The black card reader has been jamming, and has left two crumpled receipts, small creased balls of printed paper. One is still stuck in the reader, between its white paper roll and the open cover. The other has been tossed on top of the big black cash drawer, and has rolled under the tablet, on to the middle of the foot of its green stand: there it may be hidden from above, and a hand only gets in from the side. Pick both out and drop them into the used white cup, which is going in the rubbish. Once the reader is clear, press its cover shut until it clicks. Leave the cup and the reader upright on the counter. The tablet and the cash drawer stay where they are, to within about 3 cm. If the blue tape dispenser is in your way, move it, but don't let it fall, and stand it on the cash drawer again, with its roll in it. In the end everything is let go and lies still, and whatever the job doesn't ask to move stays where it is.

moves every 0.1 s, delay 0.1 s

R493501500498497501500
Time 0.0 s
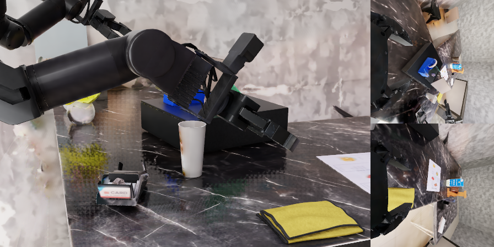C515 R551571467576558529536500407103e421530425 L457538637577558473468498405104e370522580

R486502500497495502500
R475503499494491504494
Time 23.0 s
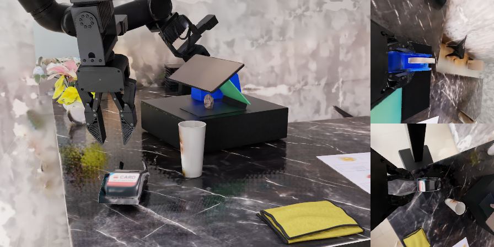C515 R466566460504595530599499489039e444474370 L527572628555577531549500413064e421513572

L497504500500500501513
L495508497499500502506
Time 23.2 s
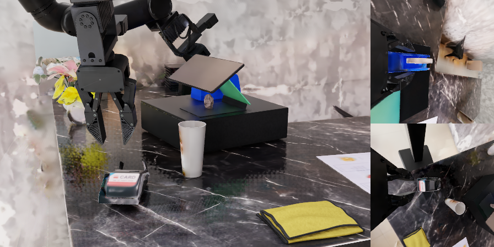C515 R466566460504595530599499489039e444474370 L528570630556576532549500413074e421513573

L495509497
L495508497
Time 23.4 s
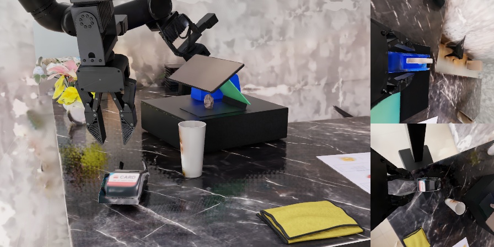C515 R466566460504595530599499489039e444474370 L528571630556577532549500413077e421513573

L497506498
L498503498
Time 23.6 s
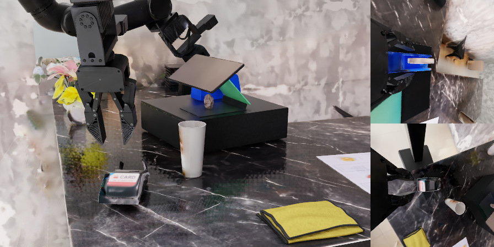C515 R466566460504595530599499489039e444474370 L527572629555577531549500413077e421513573

L497481498501500497500
L496461497503500494500
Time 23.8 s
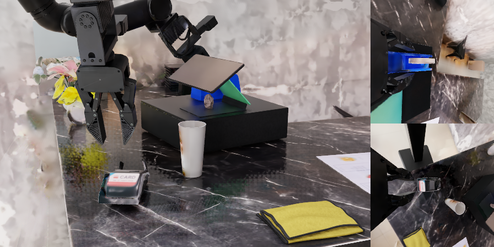C515 R466566460504595530599499489039e444474370 L526571629555577531549500413077e420514573

L495448498505500492500
L494448496505500492500
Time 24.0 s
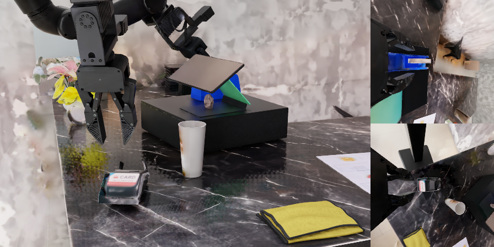C515 R466566460504595530599499489039e444474370 L526562628559574533549500413077e418516572

L496469498503500495500
L499491499
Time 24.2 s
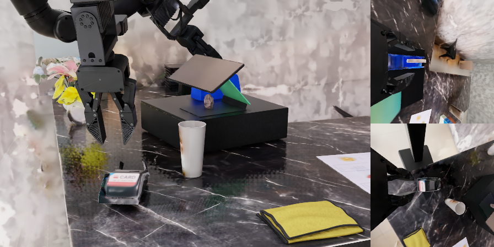C515 R466566460504595530599499489039e444474370 L525552628562570536549500413077e416518571

L499502499
hold
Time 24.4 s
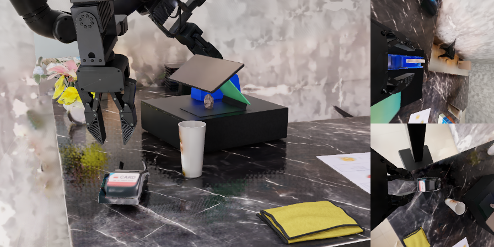C515 R466566460504595530599499489039e444474370 L524551628563569536549500413077e415518571

hold
L493500495499505498500
L487500491498510497500
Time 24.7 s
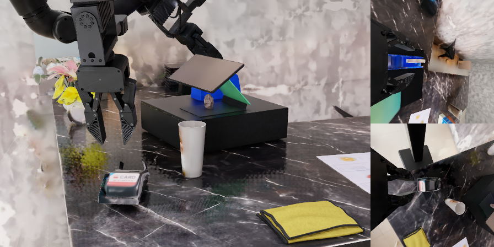C515 R466566460504595530599499489039e444474370 L524551627564569534548499412077e414518571

L477502493499513496494
L473503491499516495494
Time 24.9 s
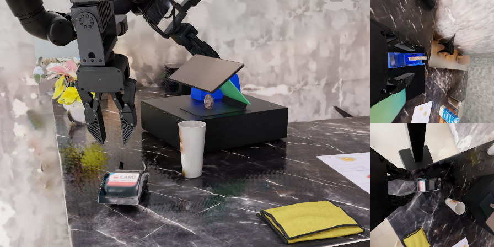C515 R466566460504595530599499489039e444474370 L522551624569567527540496408077e408520574

L469505491499517495491
L469506490499517495493
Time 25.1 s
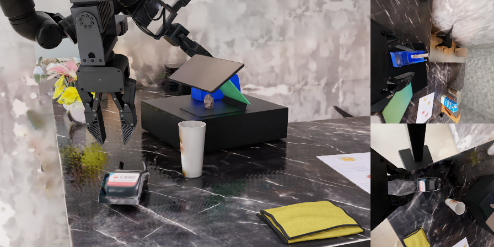C515 R466566460504595530599499489039e444474370 L518550620575564516527492404073e399521578

L469507490498517495492
L470508489498518495494
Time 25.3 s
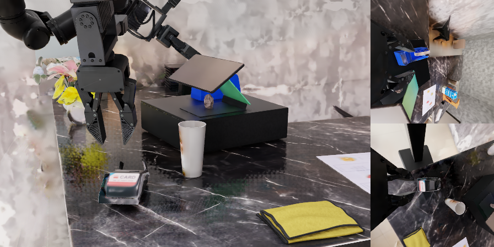C515 R466566460504595530599499489039e444474370 L513550617580560505514489402068e389521582

L473509489499517495493
L476513488498517496495
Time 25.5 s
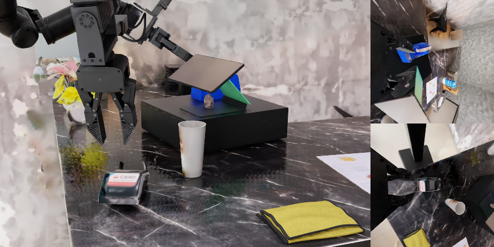C515 R466566460504595530599499489039e444474370 L508550614583555493500488401064e380520585

L481516486498517496494
L485516487498517495500
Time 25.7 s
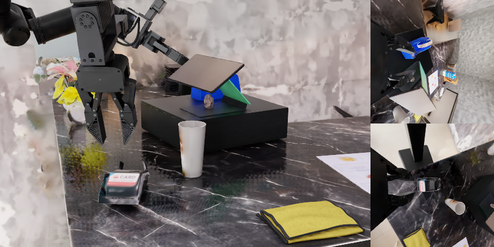C515 R466566460504595530599499489039e444474370 L504552611584551481486486402061e375518587

L489519483498518495495
L493521485498517495500
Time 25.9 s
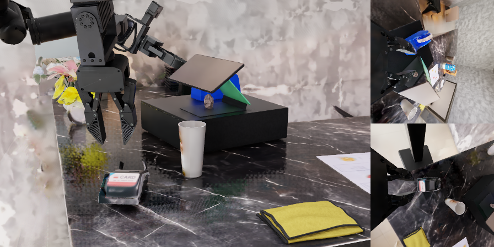C515 R466566460504595530599499489039e444474370 L503553608583548472476485404058e373517588

L498519485498516496500
L501515488498513496500
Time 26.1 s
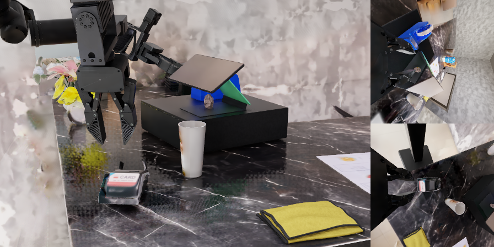C515 R466566460504595530599499489039e444474370 L501558603580543458460485410056e375517589

L503510491499510496500
L502507496499505498500
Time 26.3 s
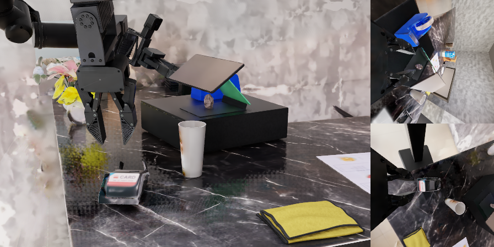C515 R466566460504595530599499489039e444474370 L501560601577540451453485413056e378516589

L502505495499505499500
L501505494499506498500
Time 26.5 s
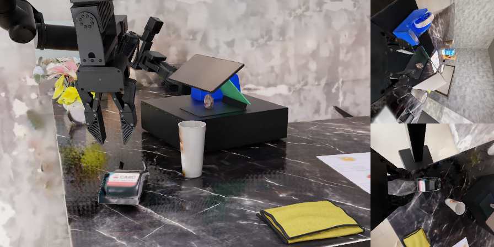C515 R466566460504595530599499489039e444474370 L501562599575538447448485416056e381517589

L502505495499505498500
L502504496500504498500
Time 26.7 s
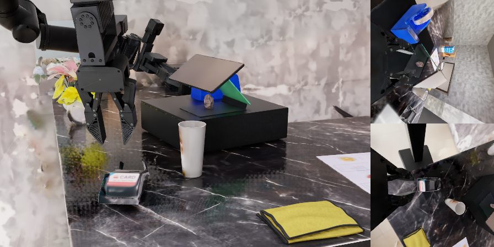C515 R466566460504595530599499489039e444474370 L501563598574537443444485418056e383516589

L502503496500504498500
L502504496499504499500
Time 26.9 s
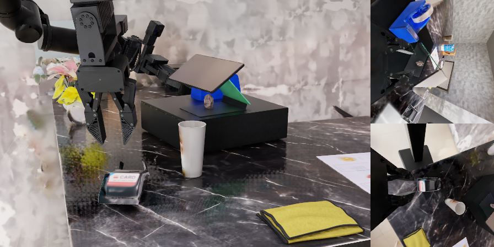C515 R466566460504595530599499489039e444474370 L501564597573536441442486420056e385516589

L502504496499504499500
L502503496500504499500
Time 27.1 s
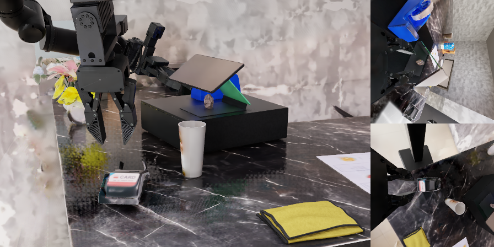C515 R466566460504595530599499489039e444474370 L501565596571535439439486422056e388516589

L501502498
hold
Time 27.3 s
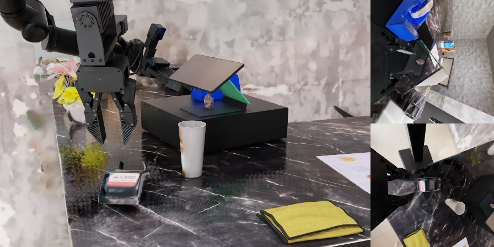C515 R466566460504595530599499489039e444474370 L501566596570534437437486423056e390516589

hold
hold
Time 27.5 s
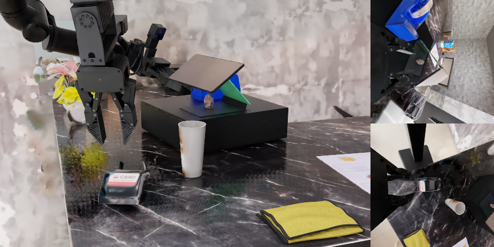C515 R466566460504595530599499489039e444474370 L501566596570534437437486423056e390516589

L505502496
L509505492
L517508485
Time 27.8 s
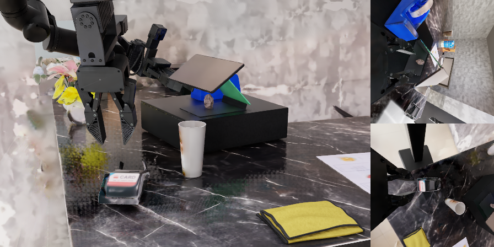C515 R466566460504595530599499489039e444474370 L502566595569534437437486424056e391516588

L522510481
L524509478500500499495
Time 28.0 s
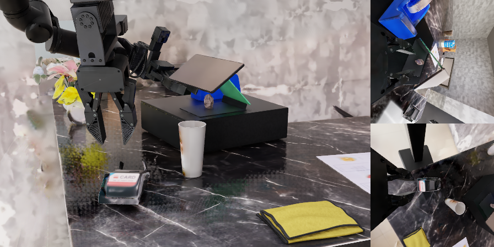C515 R466566460504595530599499489039e444474370 L506569592569535437437486423056e394517587

L524509478500500499495
L521508481
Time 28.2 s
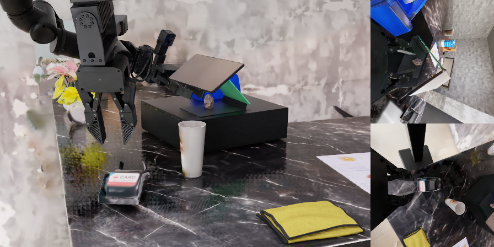C515 R466566460504595530599499489039e444474370 L510571587570535437437487423053e398517585

L518506484
L516504488
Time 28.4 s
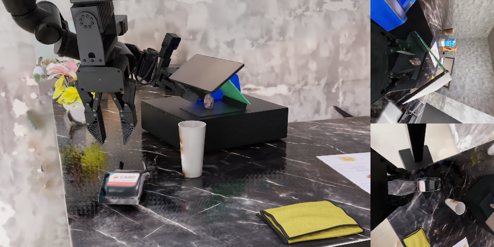C515 R466566460504595530599499489039e444474370 L514573584569534437437487423051e402517583

L514505488
L509502493500500499460
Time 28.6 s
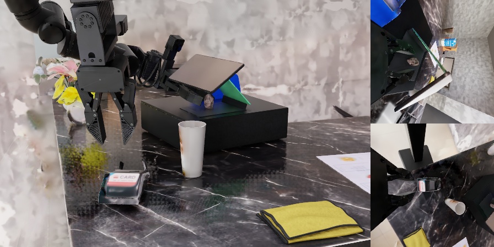C515 R466566460504595530599499489039e444474370 L517574581570534437437487423051e405517581

L503500498500500499460
L500500501500500500460
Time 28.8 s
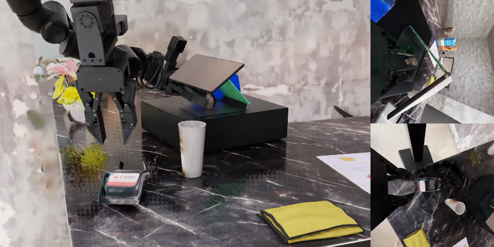C515 R466566460504595530599499489039e444474370 L518574580570534437437487424033e407517581

L500500501500500501477
L500501501500500501479
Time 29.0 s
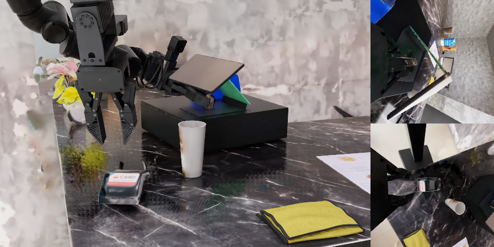C515 R466566460504595530599499489039e444474370 L518574580570534437437487424022e407517581

L500500500500500500479
L500500500500500500479
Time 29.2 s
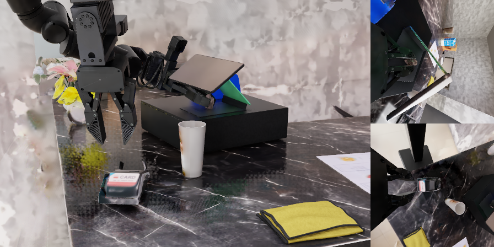C515 R466566460504595530599499489039e444474370 L518574580570534437437487424022e407517581

L494499505
L488498509
L478496516
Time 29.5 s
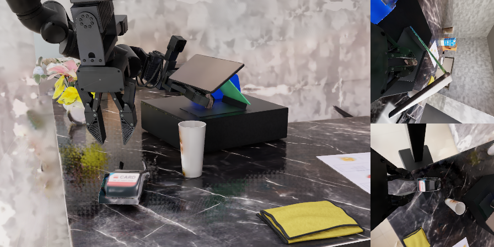C515 R466566460504595530599499489039e444474370 L517574581569534437437487424022e405517581

L472495520
L468496523
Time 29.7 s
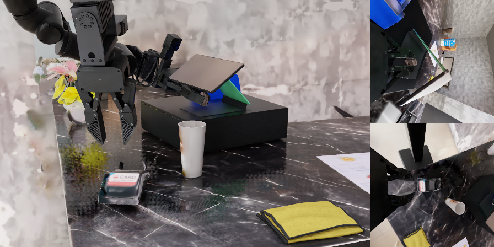C515 R466566460504595530599499489039e444474370 L513572584570534436437487424022e401517583

L468496522
L466494516502497501490
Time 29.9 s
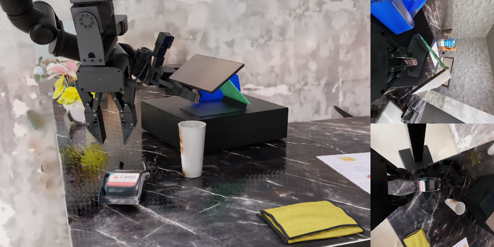C515 R466566460504595530599499489039e444474370 L508572588570534437437487424022e397518585

L464493511503495502490
L472498504502498502490e464505498
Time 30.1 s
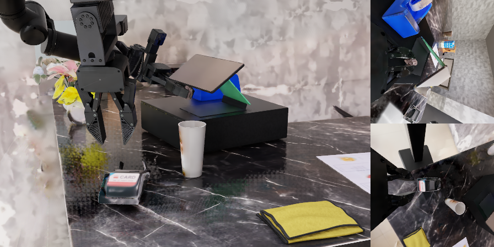C515 R466566460504595530599499489039e444474370 L503570591571534439438488422022e390518586

L472498496502496502490e459505492
L472491489503492502490
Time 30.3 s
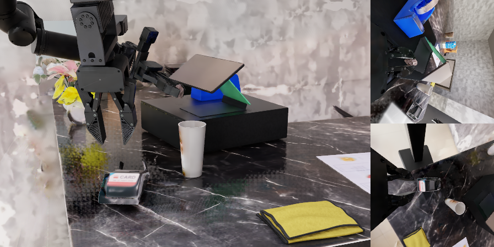C515 R466566460504595530599499489039e444474370 L496569593571537440440488421022e381519587

L470494488503494503490
L469496486503494503490
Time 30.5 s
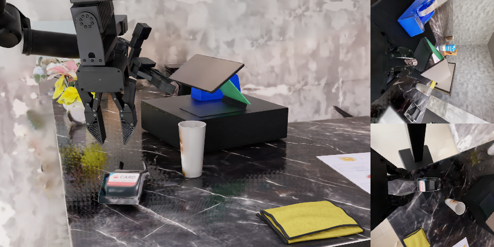C515 R466566460504595530599499489039e444474370 L491566591575539447446490416022e369519584

L472493486504492502490
L472494484503493503490
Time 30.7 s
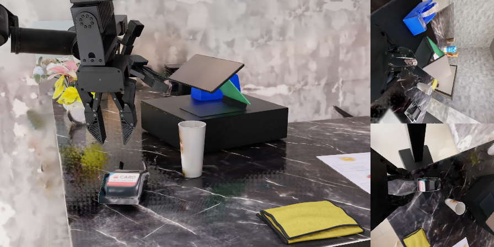C515 R466566460504595530599499489039e444474370 L486565589577542452451492413022e361519582

L482498489501497502490
L486497492501497501490
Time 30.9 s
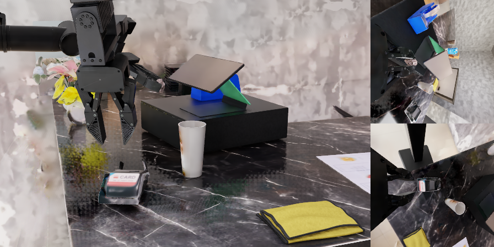C515 R466566460504595530599499489039e444474370 L481564586578544456455493411022e353518579

L488495494502496501490
L487496492502497501490
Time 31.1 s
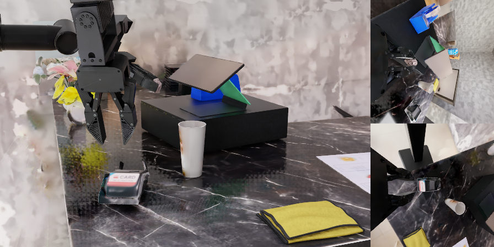C515 R466566460504595530599499489039e444474370 L479563585579545459457493410022e350517578

L489498494502497501490
L491498495501497501490
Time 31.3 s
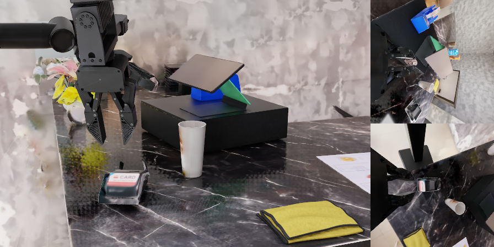C515 R466566460504595530599499489039e444474370 L477562583580546461459495409022e347516576

L492498496
L494498497500499501490
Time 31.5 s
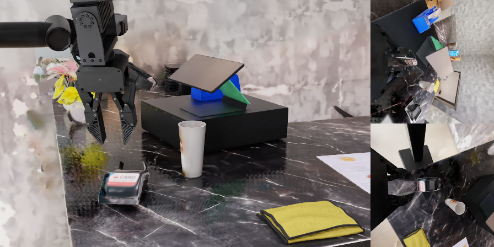C515 R466566460504595530599499489039e444474370 L475562582580547463460495408022e345516575

L495498498501498501490
L496497498e494501491
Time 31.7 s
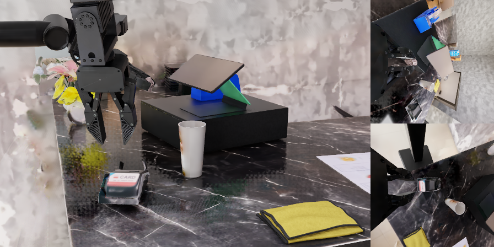C515 R466566460504595530599499489039e444474370 L474562582580548463461495408022e344515574

L495498497501498500490e494501491
L496498498
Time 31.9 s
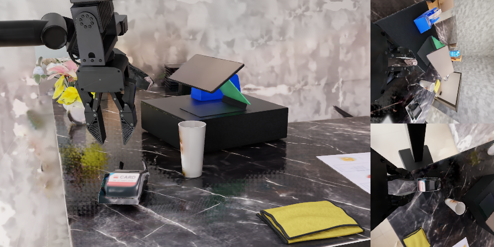C515 R466566460504595530599499489039e444474370 L473561582580548465462496407022e342515573

L497499499
hold
